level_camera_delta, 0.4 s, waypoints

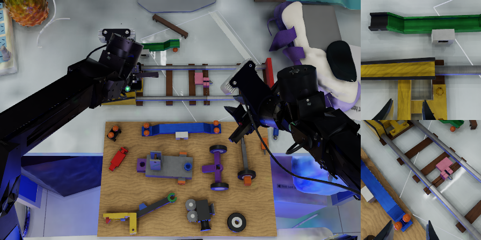R 115 728 332, -57 67 48, 64 -1 77, 26. L -125 803 443, 0 83 56, 100 0 1, 24. Camera 855, 1 93 37, 100 -1 0

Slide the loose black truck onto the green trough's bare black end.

R500500500500500500501 L524496542481503498509
